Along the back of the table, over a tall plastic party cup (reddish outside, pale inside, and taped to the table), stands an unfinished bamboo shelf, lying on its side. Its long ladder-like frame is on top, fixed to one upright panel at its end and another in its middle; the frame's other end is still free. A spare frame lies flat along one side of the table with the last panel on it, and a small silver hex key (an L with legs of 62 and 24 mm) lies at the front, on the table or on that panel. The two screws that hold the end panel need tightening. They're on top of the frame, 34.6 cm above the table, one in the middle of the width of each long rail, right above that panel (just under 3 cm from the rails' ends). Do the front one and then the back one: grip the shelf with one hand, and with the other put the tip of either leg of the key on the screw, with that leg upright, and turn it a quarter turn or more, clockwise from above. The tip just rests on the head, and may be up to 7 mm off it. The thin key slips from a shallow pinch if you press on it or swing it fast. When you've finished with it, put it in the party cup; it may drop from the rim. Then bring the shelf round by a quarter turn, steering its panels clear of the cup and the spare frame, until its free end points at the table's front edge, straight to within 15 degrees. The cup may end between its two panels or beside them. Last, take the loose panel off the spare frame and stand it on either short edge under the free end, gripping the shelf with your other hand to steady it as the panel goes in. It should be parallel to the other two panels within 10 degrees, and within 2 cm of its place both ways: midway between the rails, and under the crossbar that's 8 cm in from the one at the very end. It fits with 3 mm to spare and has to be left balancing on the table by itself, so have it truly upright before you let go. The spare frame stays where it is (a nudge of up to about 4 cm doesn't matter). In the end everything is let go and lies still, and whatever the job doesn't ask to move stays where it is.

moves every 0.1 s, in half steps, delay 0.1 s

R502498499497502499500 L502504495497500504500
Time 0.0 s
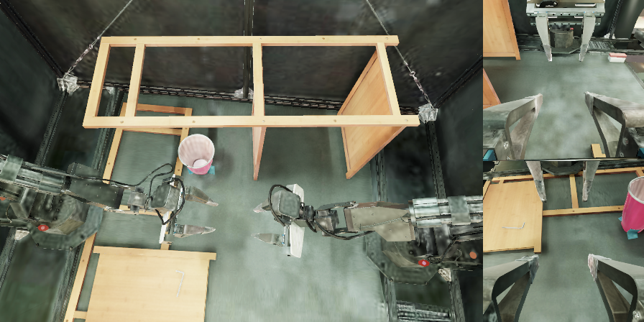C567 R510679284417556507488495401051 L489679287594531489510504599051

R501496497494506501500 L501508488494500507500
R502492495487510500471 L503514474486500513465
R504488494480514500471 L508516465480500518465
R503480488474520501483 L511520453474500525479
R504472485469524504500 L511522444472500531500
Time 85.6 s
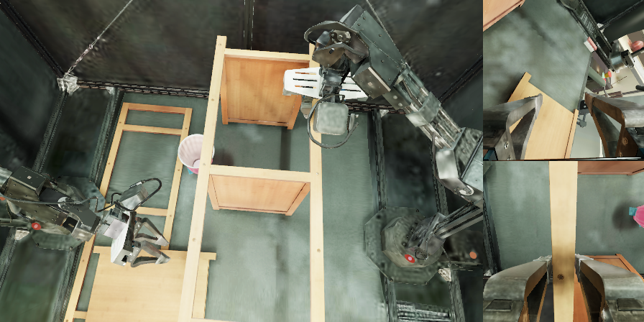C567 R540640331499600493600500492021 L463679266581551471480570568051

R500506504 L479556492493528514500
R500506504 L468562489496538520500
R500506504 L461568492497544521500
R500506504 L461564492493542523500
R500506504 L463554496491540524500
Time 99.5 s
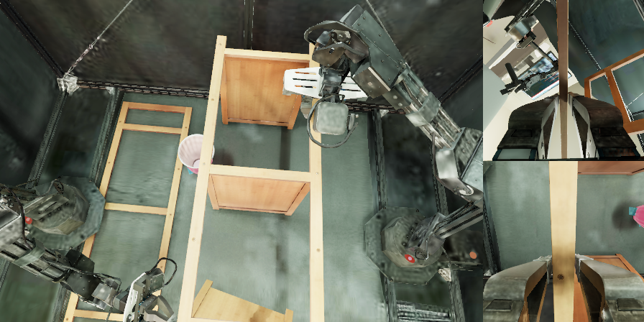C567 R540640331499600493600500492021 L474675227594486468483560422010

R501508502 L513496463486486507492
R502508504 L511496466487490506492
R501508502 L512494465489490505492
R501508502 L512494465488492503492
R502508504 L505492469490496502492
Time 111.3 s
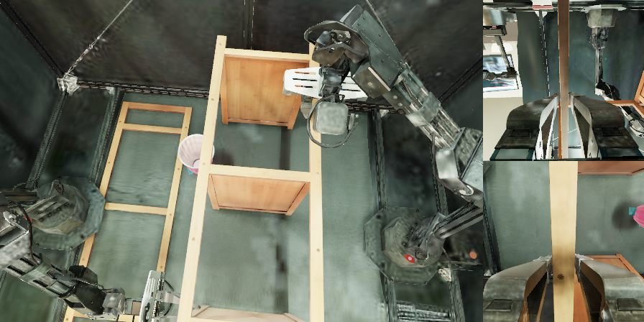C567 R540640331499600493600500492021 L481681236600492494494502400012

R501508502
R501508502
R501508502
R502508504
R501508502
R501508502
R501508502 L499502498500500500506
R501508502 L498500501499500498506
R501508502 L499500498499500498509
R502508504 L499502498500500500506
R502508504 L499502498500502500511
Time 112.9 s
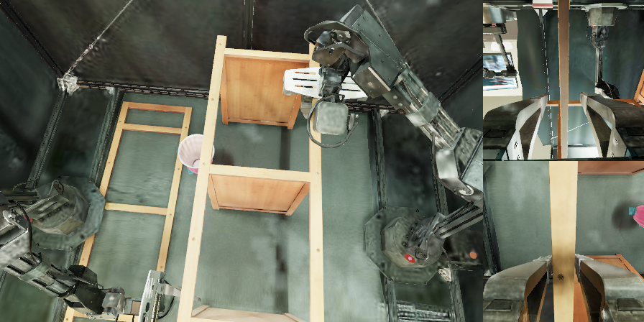C567 R540640331499600493600500492022 L481680237599491494494501400042

R501506502499502498516 L495502498500500500506
R502500495 L493504499
R502484495504498500500 L484502499
R503466496507498501500 L477502498
R501450497511498504500 L465500497
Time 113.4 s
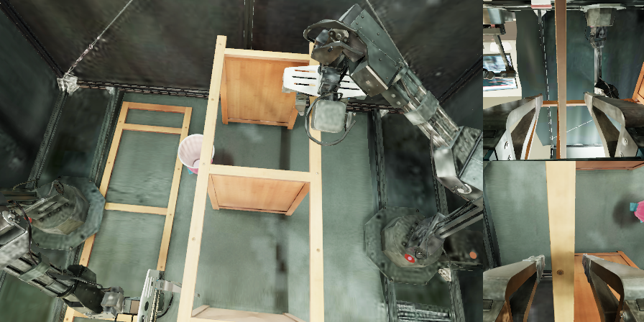C567 R540640333499600495599500490039 L480681237599492494495501400050

R500446496512498503500 L462496498
R497454493510498502500 L466496498
R498466490507498501500 L469494499
R497476488505496502500 L471496500
R497482488 L475496499
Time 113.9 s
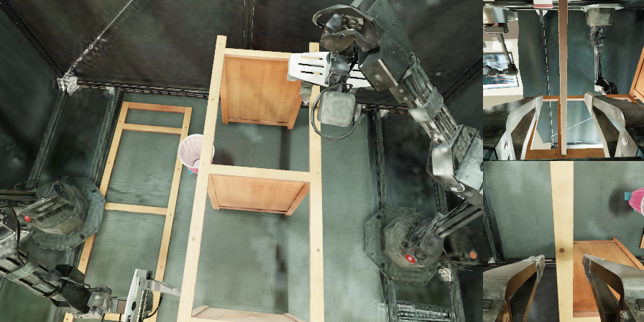C567 R541631334498600502599503489039 L473680237599492494494501400050

R497484488 L478498499
R497486488503496501500 L480498500
R497488488 L486498498
R497492488 L486498498
R497494488 L484500499
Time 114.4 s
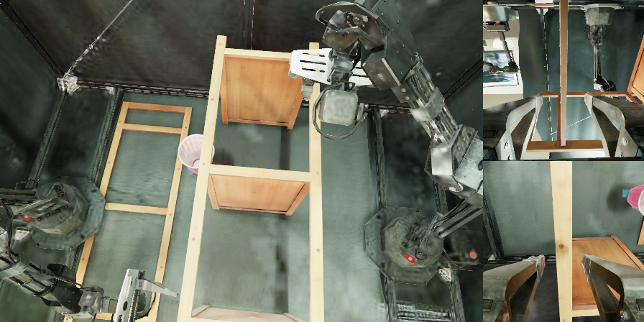C567 R541629334497600504599503489039 L470679237599492494494500400050

R498494490 L484498499
R498494490 L488500499
R497496488 L495500498
R499496489 L496502497
R498496487 L497502499
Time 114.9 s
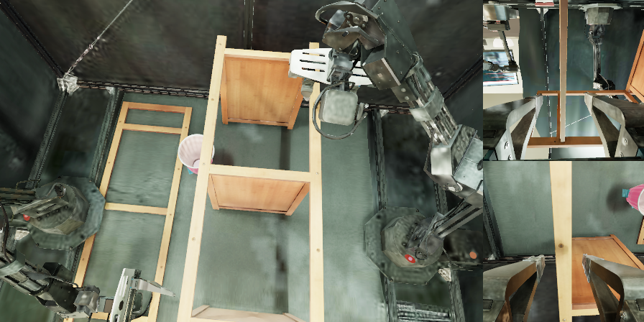C567 R541629334497600504599504489039 L468678238599491494494500400050

R497496488 L496502497
R499496489 L497502499
R498496487 L497502499
R498496487 L496504497
R499496489 L496502497
R498496487 L499504498
R499496489 L499504498
R499496489 L499504498
R498496487 L499504498
R498496487 L499504498
R498496487 L499504498
R498496487
R499496489 L499504498
R498496487
R498496487
R498496487
R498496487
R499496489
R499496489
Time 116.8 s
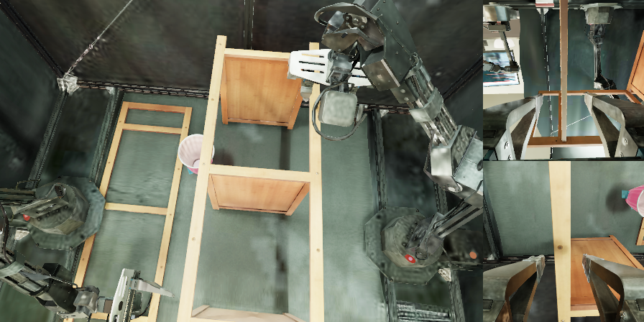C567 R540629334497600504599503490039 L467678237599491494494501400050

done
